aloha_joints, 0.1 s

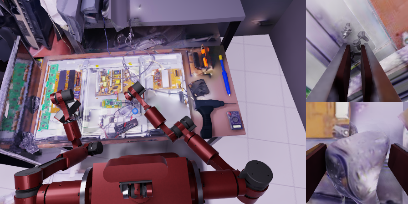R joints 155 -122 -106 -24 -13 72 38, 589 70 17, 43 1 -90, -1 -100 -1, 61. L joints -114 -105 81 -100 20 120 -40, 472 450 18, 3 0 -100, 79 -61 2, 9. Camera -4 -47 1244, 40 -1 -92, -7 -100 -1
[-1.997, -1.831, 1.408, -1.739, 0.348, 2.086, -0.690, 0.10, 2.705, -2.126, -1.856, -0.417, -0.220, 1.256, 0.660, 0.66]

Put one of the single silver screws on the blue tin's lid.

[-1.997, -1.831, 1.408, -1.739, 0.348, 2.086, -0.690, 0.00, 2.678, -2.126, -1.858, -0.509, -0.229, 1.324, 0.644, 0.43]
